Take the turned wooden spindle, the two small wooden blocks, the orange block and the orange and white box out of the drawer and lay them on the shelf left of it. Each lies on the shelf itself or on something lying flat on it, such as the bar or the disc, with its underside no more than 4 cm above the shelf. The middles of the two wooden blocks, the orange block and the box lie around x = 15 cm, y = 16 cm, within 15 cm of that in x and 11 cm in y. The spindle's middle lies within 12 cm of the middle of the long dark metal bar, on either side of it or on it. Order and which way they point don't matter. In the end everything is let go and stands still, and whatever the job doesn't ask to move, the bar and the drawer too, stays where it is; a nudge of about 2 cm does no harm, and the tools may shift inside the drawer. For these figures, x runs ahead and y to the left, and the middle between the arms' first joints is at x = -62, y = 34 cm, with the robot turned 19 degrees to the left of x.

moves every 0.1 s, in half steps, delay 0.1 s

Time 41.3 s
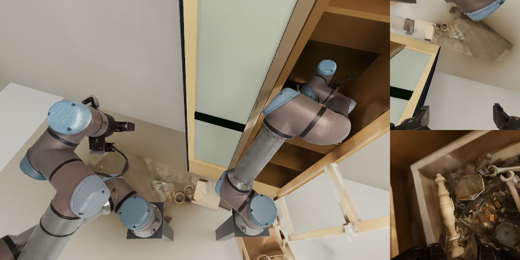C559 R676730444533592521448536423038 L429662347499589545400500498087

R528520503507462482500
R513514501504476489500
R506508499502488495500
R502506499501494497500
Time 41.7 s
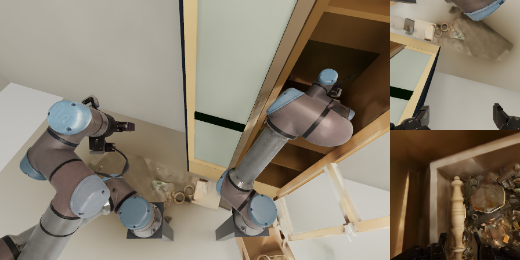C559 R681732444536588530466543416038 L429662347499589545400500498087

hold
hold
hold
hold
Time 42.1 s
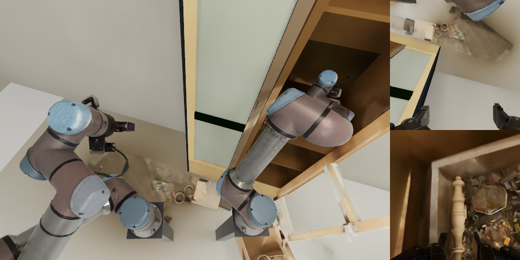C559 R681733444536588531469543416038 L429662347499589545400500498087

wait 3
R507514506
R514528511
R521546517
R526556524
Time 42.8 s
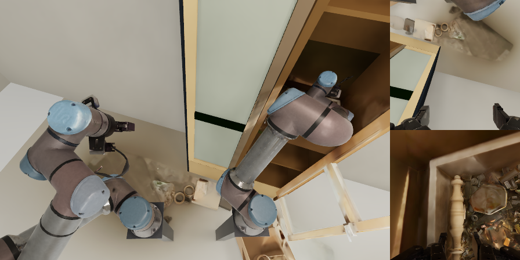C559 R682735445536588531468543415038 L429662347499589545400500498087

R525556522
R524552520
R521542517
R517534514
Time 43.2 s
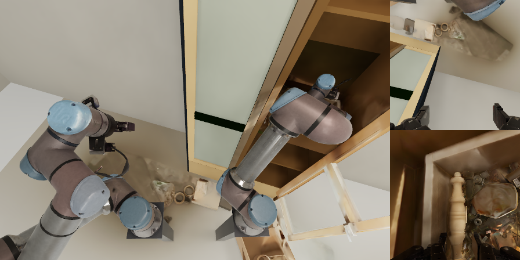C559 R684741447536588531468543416038 L429662347499589545400500498087

R511522510
R508512508
R500500500
R500500500
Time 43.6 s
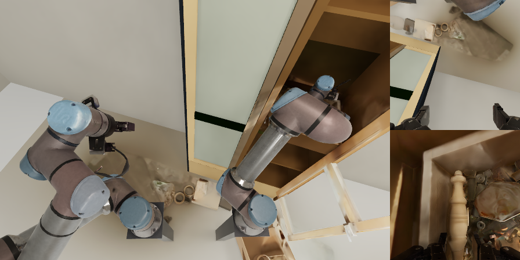C559 R686744448536588531468543416038 L429662347499589545400500498087

R495494493
R494492492
R494490492
R497500493
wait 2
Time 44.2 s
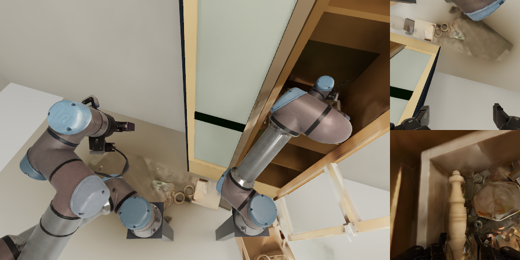C559 R685744447536588531468543416038 L429662347499589545400500498087

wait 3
R503504501
R503508503
R503506503
R503506503
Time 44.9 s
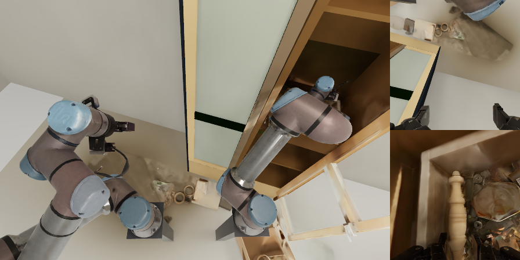C559 R685744447536588532468544416038 L429662347499589545400500498087

R501506502500500500462
R500506500498500501462
R500506500498500501462
R500506500
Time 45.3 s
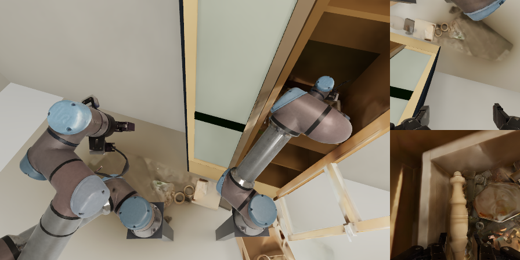C559 R686744448537587532469544416033 L429662347499589545400500498087

R500504500500500500472
R500504500500500500472
R500504500500500500472
hold
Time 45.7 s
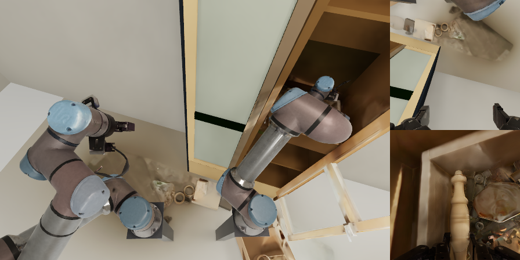C559 R686744448537587532469544416028 L429662347499589545400500498087

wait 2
R493488494
R487474490
R477436488498510505490
R472398491497520508490
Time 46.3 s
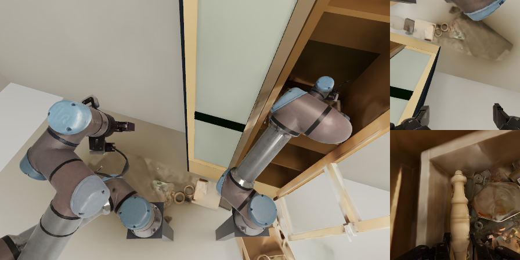C559 R685744447536588531468543416028 L429662347499589545400500498087

R459376501494534511490
R449364509492544517490
R420390527489558520490
R393416540489570525490
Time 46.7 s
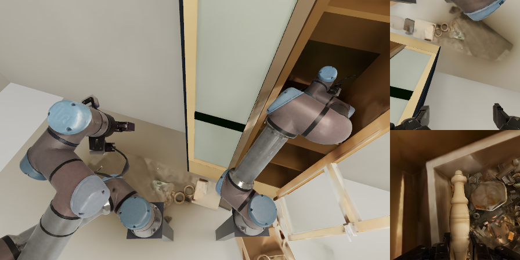C559 R681732447535590525456539419028 L429662347499589545400500498087

R359448558486584528490
R332472570484594533490
R314492578481602537490
R302500581481606537490
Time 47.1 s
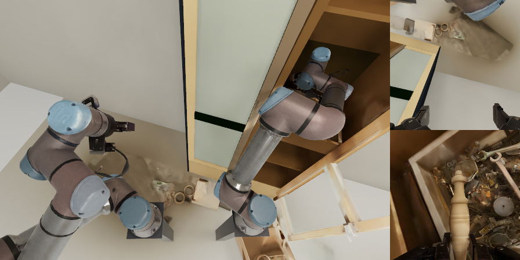C559 R666724453529595509428528437028 L429662347499589545400500498087

R296504583479608538490
R293506585479608538490
R299520580479606538490
R307534574481602537490
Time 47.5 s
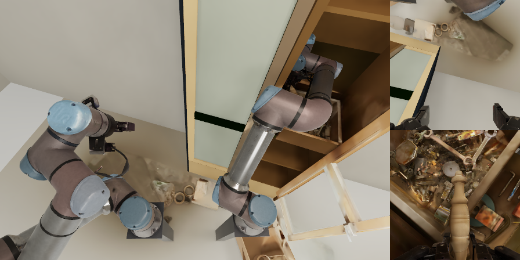C559 R642725464513599492404510474028 L429662347499589545400500498087

R337572557483590531490
R363606541484578529490
R397630524487562521490
R423644510490548517490
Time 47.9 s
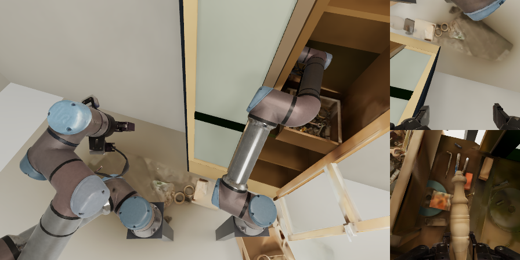C559 R622733471494598483401496512028 L429662347499589545400500498087

R446636502492536512490
R460624498495526509490
R472600497496518506490
R481580495498512505490
